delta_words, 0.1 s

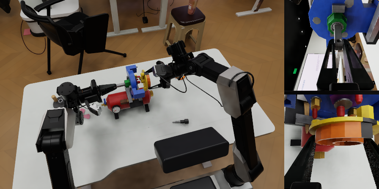R 30 637 516, -82 58 6, -23 -42 88, 65. L -122 634 478, 94 -3 33, 2 100 1, 11. Camera 805, 0 82 57, 100 0 0

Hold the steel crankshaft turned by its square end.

R left 2 down 1 near 5 tipaway 3 ccw 1 tipleft 1 close 41 L close 11
